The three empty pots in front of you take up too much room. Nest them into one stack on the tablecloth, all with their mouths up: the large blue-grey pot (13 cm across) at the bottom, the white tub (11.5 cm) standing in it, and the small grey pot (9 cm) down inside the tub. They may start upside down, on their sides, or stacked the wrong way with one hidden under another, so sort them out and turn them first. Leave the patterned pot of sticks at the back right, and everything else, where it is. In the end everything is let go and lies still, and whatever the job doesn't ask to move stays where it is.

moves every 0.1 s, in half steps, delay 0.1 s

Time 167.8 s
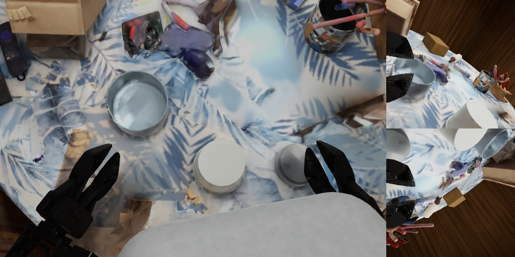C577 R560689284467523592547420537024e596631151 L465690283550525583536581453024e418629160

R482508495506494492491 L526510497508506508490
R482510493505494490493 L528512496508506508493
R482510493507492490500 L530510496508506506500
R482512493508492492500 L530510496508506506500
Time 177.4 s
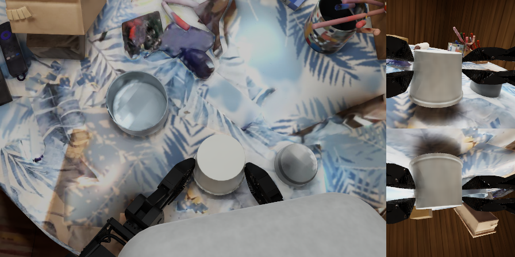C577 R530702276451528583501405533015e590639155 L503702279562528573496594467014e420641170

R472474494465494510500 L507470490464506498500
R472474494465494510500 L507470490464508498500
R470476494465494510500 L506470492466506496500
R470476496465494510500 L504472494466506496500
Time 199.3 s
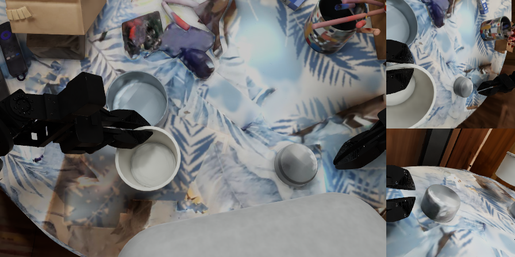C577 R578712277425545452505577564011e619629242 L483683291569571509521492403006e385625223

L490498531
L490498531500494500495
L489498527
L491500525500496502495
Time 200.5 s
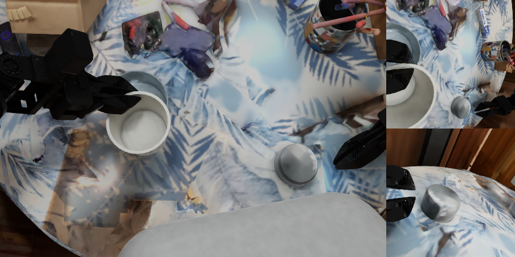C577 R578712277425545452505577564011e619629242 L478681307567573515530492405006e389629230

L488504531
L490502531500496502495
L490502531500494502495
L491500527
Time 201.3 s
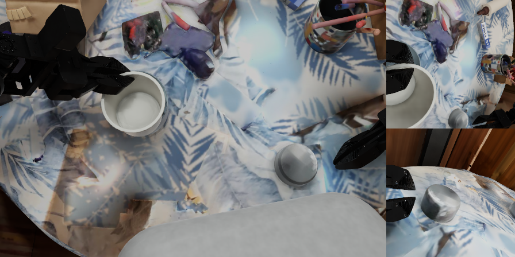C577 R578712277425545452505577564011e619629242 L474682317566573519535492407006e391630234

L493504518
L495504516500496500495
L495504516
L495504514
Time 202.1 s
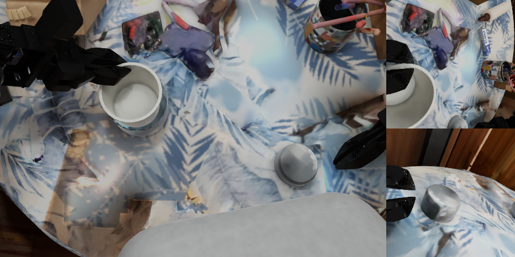C577 R578712277425545452505577564011e619629242 L472683322565573521538493408006e392631236

L497504510500498502495
L497502510
L498502508
L497504510
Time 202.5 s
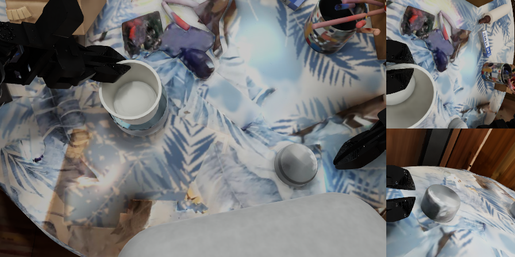C577 R578712277425545452505577564011e619629242 L472683323564574522539493408006e392631237

L496504508500498500495
L497502510
L497502510
L497504510
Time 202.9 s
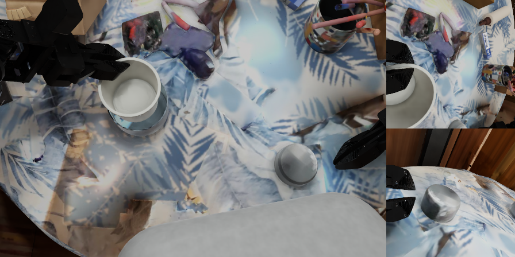C577 R578712277425545452505577564011e619629242 L471684325564574522539493408006e393631238

L498502506
hold
hold
hold
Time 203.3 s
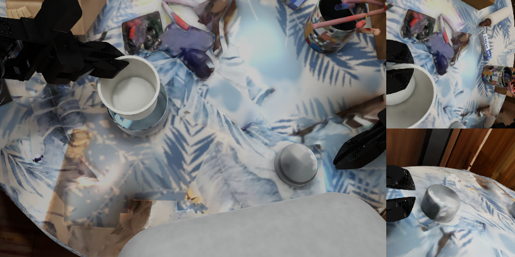C577 R578712277425545452505577564011e619629242 L471684325564574522540493408006e393631238

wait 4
L500512500498498498495
L500524500
L500534498
L500536496498500498495
L500534496
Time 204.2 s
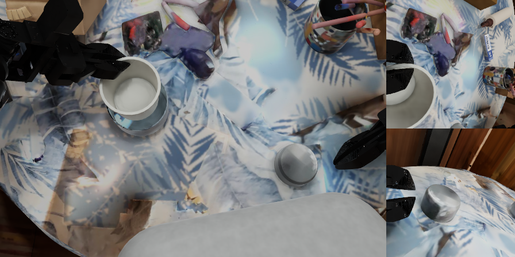C577 R578712277425545452505577564011e619629242 L471688326565573522540493409006e394633238

L498534496496500498495
L500528496
L498526496
L500524496
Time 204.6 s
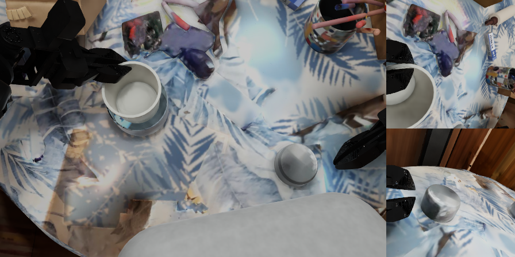C577 R578712277425545452505577564011e619629242 L471693326566572521540491409006e395634237

L500526496
L500524498
L498522498
L498520498
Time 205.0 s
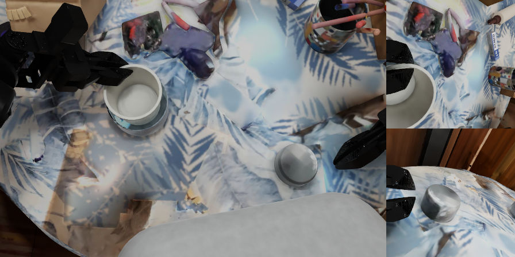C577 R578712277425545452505577564011e619629242 L471697326566572521540491409006e396636237

L500518496
L500516496
L500514498
L498514498
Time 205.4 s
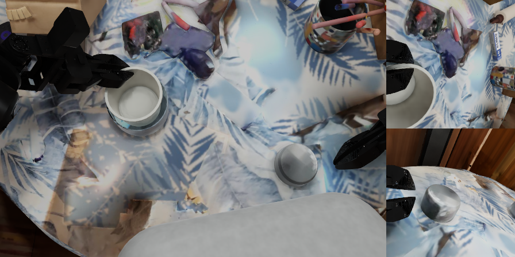C577 R578712277425545452505577564011e619629242 L471700326566572521540491409006e396636237

L500510498
L500510498
L500510498
L498512498
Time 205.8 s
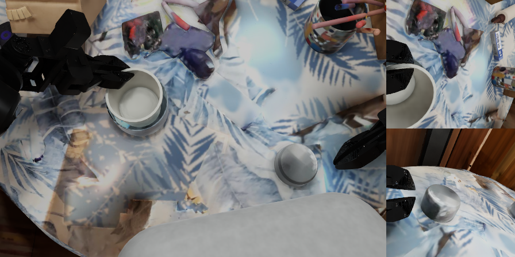C577 R578712277425545452505577564011e619629242 L471701326566572521540491409006e397637237

L498512498
L500512498
L500512498
L500512498
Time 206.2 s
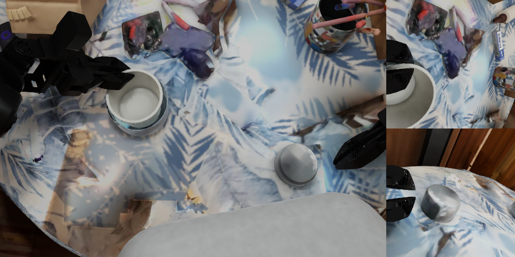C577 R578712277425545452505577564011e619629242 L471703326566572521540491409006e397637236

L498512498
L500512498
L498510496
L500506498
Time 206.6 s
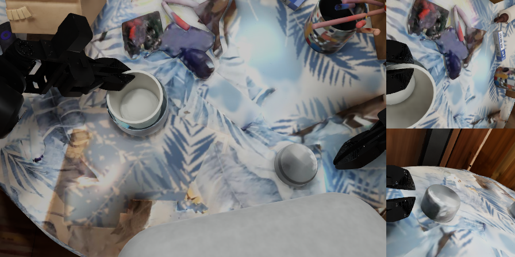C577 R578712277425545452505577564011e619629242 L471705326566572521540491409006e398638236

L498504498
L498504498
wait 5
L500500500498498500514
L500500500498498500512
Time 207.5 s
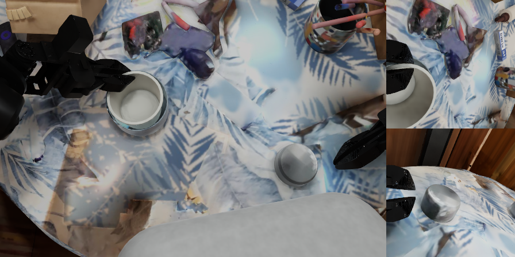C577 R578712277425545452505577564011e619629242 L471705326566573521540490409006e398638236

L500500500500500500509
hold
hold
hold
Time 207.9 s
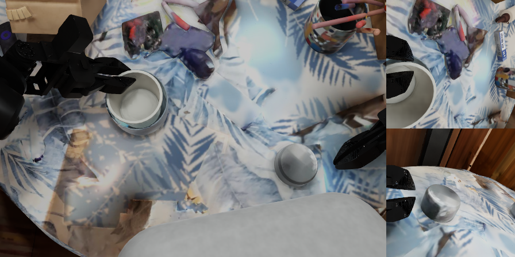C577 R578712277425545452505577564011e619629242 L471705326565573521540490409016e398638236

hold
L498492500500500500506
L496484498500500500506
L494474496500500500511
L494472494500500500508
L494470494500502500506
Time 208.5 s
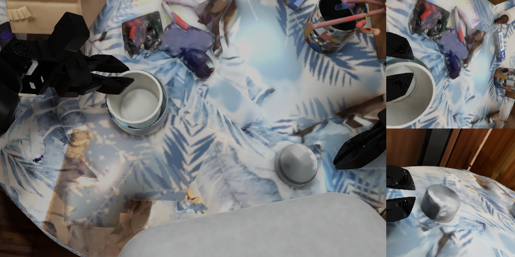C577 R578712277425545452505577564011e619629242 L470702325565573521541490409024e396637236

L494468494
L494468494
L496478496
L507484490496502498500
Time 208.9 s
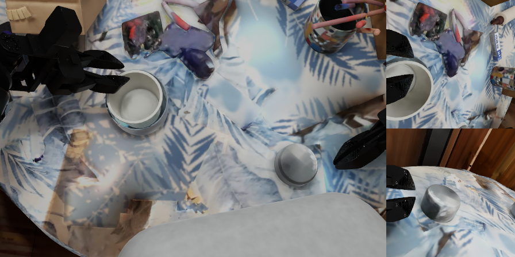C577 R578712277425545452505577564011e619629242 L468697325565573521540490409028e394634236

L515482483492504498500
L521476487494506498500
L521474487496506498500
L521476485494504498500
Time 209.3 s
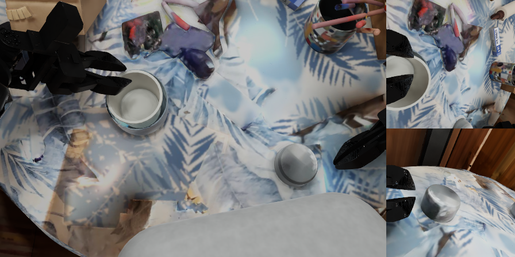C577 R578712277425545452505577564011e619629242 L471694322566573516538486409028e394633237

L515482489
L520488491496504498495
L525494485494506496495
L531494484494506496500
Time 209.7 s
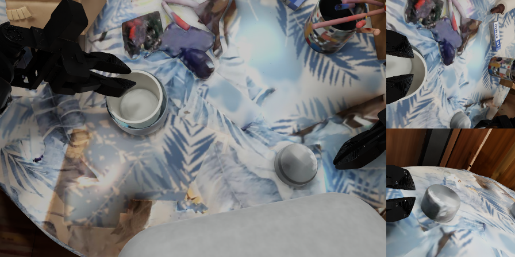C577 R578712277425545452505577564011e619629242 L474691319567573512536482409026e395633239

L529496484494506498500
L531492484494506496500
L531492484492506496500
L531494484492506498500
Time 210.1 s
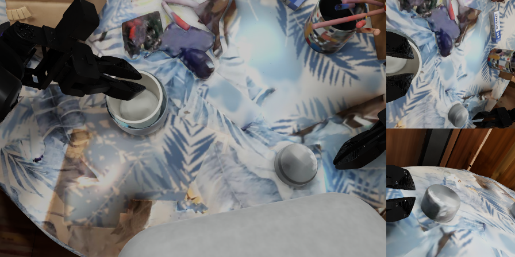C577 R578712277425545452505577564011e619629242 L479691316569573506533477408024e397634241

L527494486494504498500
L527496486494504498494
L529498484494506498494
L531498484494506496500
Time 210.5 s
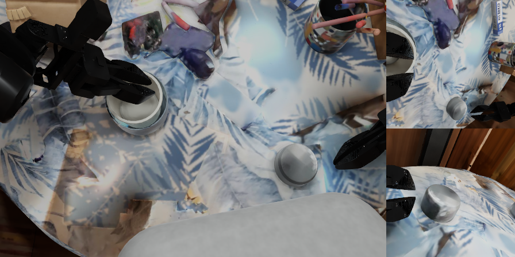C577 R578712277425545452505577564011e619629242 L484690313569572500530472409021e399635244

L529502484492506496500
L527502484492506498500
L527500484492506498500
L527500486494504498500e521514511
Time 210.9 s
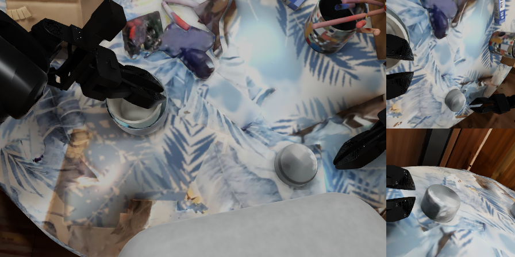C577 R578712277425545452505577564011e619629242 L489691310570571493526466409018e402637247

L525502489494504498500e521514509
L527502486494504498495
L525506487494504498495
L527506484494506498500
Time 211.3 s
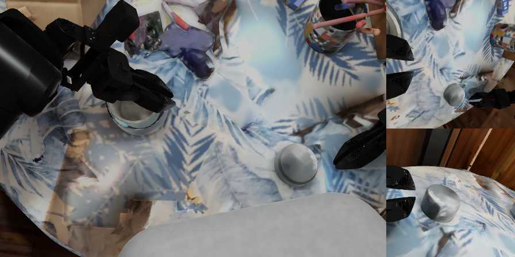C577 R578712277425545452505577564011e619629242 L494692307570570489523462410016e406639249

L527508484492506498500
L527506486492504498500
L525508487492504498500
L527506484494504498500
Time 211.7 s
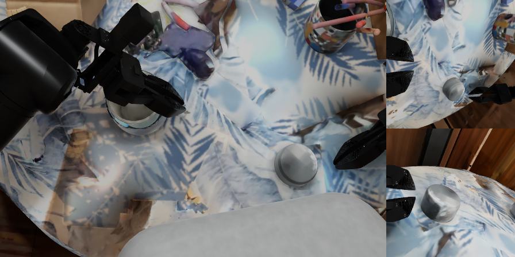C577 R578712277425545452505577564011e619629242 L499693304571568483520457412014e409640251

L523506487494504498500
L523506489494504498500
L523508489494504498500
L527510484492506498500
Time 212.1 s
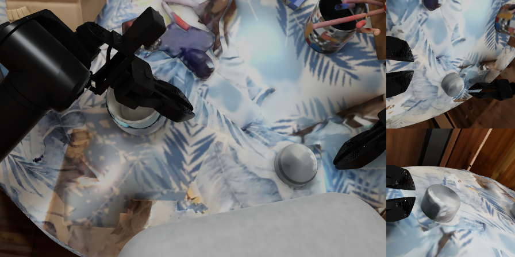C577 R578712277425545452505577564011e619629242 L504695302571567478517453414014e412642253

L527510484492506498500
L527510486494504498500
L525510487494504498500
L525510487494506498500
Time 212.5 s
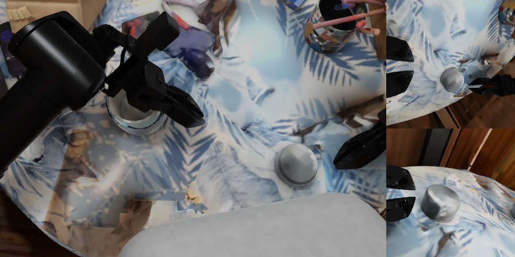C577 R578712277425545452505577564011e619629242 L509697298571565472514448416014e416643255

L523508489494504498500
L525508489494504498494
L525508487492504498494
L525508485494506498500
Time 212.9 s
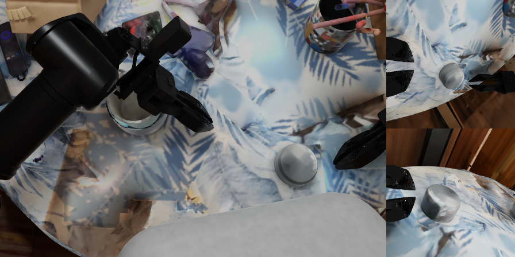C577 R578712277425545452505577564011e619629242 L513699296571563467511444418010e420644257

L525510487494506498500
L525510487494504498500
L525510487494504498500
L525510487494506498500
